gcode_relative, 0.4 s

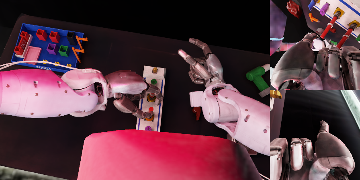R 550 -75 158, 45 89 1, -73 36 58, 94, tips -65 -36 198, -66 -149 200, -28 -75 101, -8 -76 93, 11 -84 84. L 347 8 159, -33 -62 -71, 89 -46 -1, 32, tips -49 74 196, -47 115 195, -28 79 96, -7 80 91, 13 87 82. Camera 172 37 790, 34 4 -94, 13 -99 0

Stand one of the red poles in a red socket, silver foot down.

T2 G91 G1 X-0.4 Y0.0 Z-9.7 A-0.4 B-0.4 C0.1 S34.8
